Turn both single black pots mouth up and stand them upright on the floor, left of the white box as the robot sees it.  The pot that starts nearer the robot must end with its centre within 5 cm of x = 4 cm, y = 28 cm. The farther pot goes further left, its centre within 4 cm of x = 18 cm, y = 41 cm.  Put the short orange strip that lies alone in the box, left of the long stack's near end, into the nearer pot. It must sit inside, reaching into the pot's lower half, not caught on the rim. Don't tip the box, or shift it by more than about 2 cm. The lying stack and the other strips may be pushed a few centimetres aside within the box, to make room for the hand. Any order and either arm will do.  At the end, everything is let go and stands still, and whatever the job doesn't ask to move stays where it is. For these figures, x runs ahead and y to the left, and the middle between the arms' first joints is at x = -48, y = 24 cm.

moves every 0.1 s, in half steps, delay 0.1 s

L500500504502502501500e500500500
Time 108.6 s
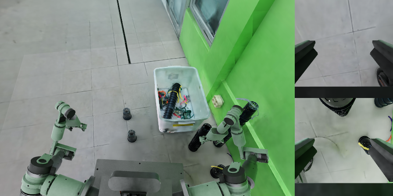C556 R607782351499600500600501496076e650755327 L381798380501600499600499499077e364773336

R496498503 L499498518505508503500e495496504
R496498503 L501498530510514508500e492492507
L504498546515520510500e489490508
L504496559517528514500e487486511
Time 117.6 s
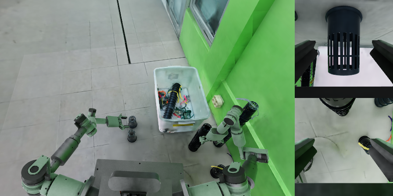C556 R607782351499600500600501496076e650755326 L469851425583551523473501596077e418749360

L519500503
L518500505
L516500504
L514500503
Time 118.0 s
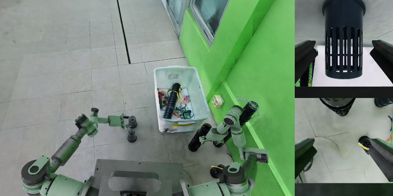C556 R607782351499600500600501496076e650755326 L472851426583551523473501596077e419749359

L514500503
L511502504
L510502503
L508500502
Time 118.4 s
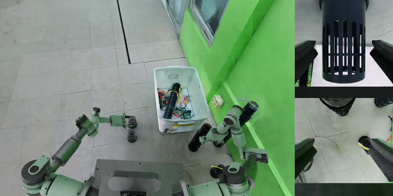C556 R607782351499600500600501496076e650755326 L475851427583551523473501596077e420749359

L508500502
L508500502
L508500502
L506500501
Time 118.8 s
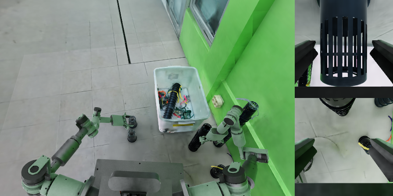C556 R607782351499600500600501496076e650755326 L477850427583551523473500596077e420750359

L506500501
L506502501
L504502500
L504500502
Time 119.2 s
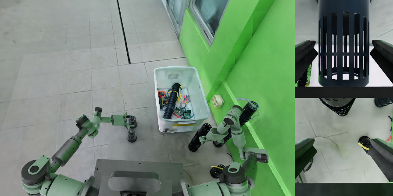C556 R607782351499600500600501496076e650755326 L478851428583551523473501596077e420750358

L504500502
L504500500
L504500500
L504500500
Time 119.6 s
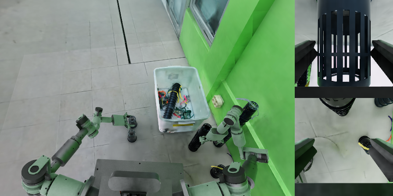C556 R607782351499600500600501496076e650755326 L479851428583551523473501596077e420750358

L504500502
L505500503e493496505
L505500503
L504500502
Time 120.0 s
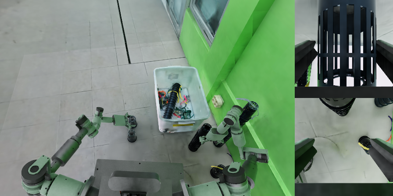C556 R607782351499600500600501496076e650755326 L481851428583551522473501596077e420750358

hold
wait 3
L500500500500500500495
L500500500500500500495
L500500500500500500495
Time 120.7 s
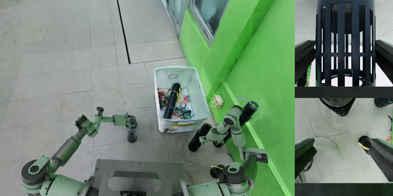C556 R607782351499600500600501496076e650755326 L481851428583551523473501596072e420750359

L498500499500500500495
L500500500500500500495
L500500500500500500495
L500500500500500500495
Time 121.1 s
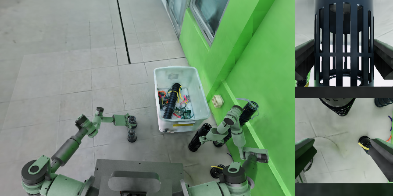C556 R607782351499600500600501496076e650755326 L481851428583551523473501596067e420750359

L500500500500500500495
L500500500500500500495
L500500500500500500509
L490502506502492496500
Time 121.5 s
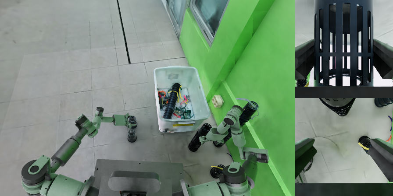C556 R607782352499600500600501496076e650755326 L481851428583551523473501596066e420750359

L479504513503484495500
L478506515501482494500
L478502515502480492500
L475500516503480490500
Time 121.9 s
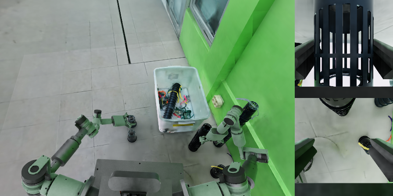C556 R607782352499600500600501496076e650755326 L478850431582545534461500592066e420750358

L476500514503482490500
L476502514505482491500
L475500516505482491500
L474500513505482491500
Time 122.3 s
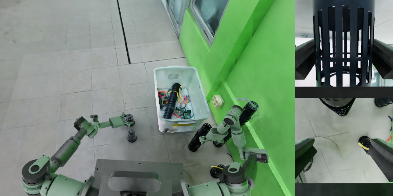C556 R607782352499600500600501496076e650755326 L473850435580538547449500586066e418752358

L474500513506480489500
L476500514509480489500
L474500513508482490500
L474500513508482490500
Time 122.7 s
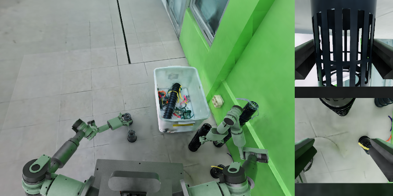C556 R607782352499600500600501496076e650755326 L468849438575528560437500578066e415756355

L474500513509482489500
L475500512508482490500
L473500512509482491500
L473500512510482490500
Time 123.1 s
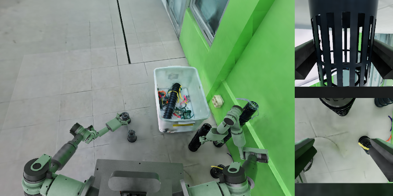C556 R607782352499600500600501496076e650755326 L462848441568518571428500569066e411761351

L474502511509482491500
L484502505505488496500
L497482505498498512500
L508458511495504529500e573378584
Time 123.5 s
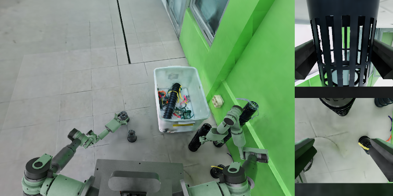C556 R607782352499600500600501496076e650755326 L458848442561517577422497562067e412760351

L515446518495506534500
L517446519496506532500
L515462515525516550500
L506486506550528567500
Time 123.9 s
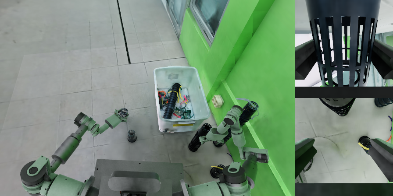C556 R607782352499600500600501496076e650755326 L460838446559531575432469566067e426741361

L501500498554530568500
L503500499555528569500e522516480
L503502499556528568500e517514482
L500500500555528567500
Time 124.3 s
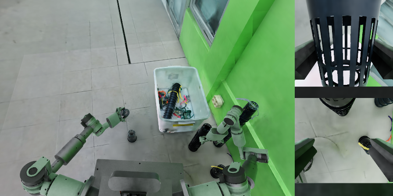C556 R607782352499600500600501496076e650755326 L460839446559531575479417551067e433743356

L499502497554528568500
L504500497555530569500
L501502498555530569500e514512483
L501502498554528568500e509508489
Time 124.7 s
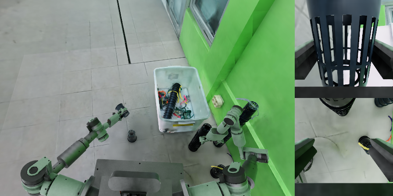C556 R607782352499600500600501496076e650755326 L461838446560531574537408508067e438748350

L500500500554528568500
L500500500555528569500
L501502498555528569500
L501502498554528568500e505510487
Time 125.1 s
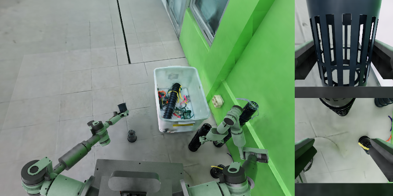C556 R607782352499600500600501496076e650755326 L460838446559531574576447462067e440751345

L501502498554528568500e503504495
L500500500555528569500
L499498502532516538500
L502502496503504506500
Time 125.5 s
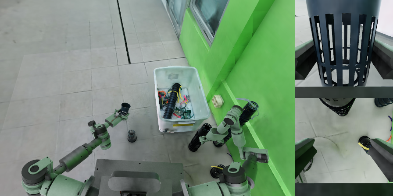C556 R607782352499600500600501496076e650755326 L460838446559531574578500438067e442754342

hold
hold
hold
hold
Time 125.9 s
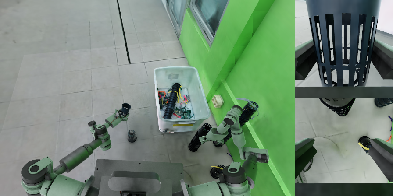C556 R607782352499600500600501496076e650755326 L461839446560531574578500437066e441755342

L499508497e496502503
L499524493499496497500e488504505
L496542486499490497500e480504512
L495552484499488497500e472504517
L496548491502486496500e463506521
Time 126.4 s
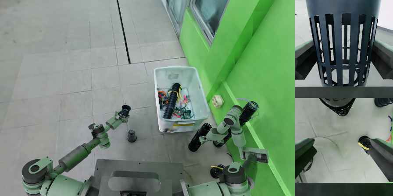C556 R607782352499600500600501496076e650755326 L460846443556530577581499441066e438755344

L496540498502484496500e461506522
L496526507502482496500e462502520
L494512515504484497500e464502519
L492504518504486497500e469502515
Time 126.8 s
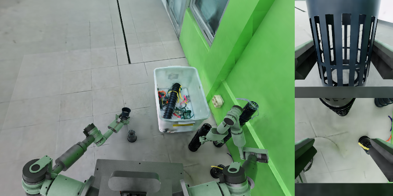C556 R607782352499600500600501496076e650755326 L460852444547527584587499451066e431756348

L492502514503490499500e482502508
L495500504e494500503
hold
hold
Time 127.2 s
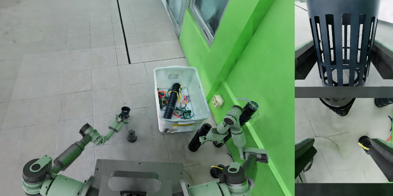C556 R607782352499600500600501496076e650755326 L459852446543526586589499455066e427757349

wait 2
L500512500
L500524500
L499522497
L497522496
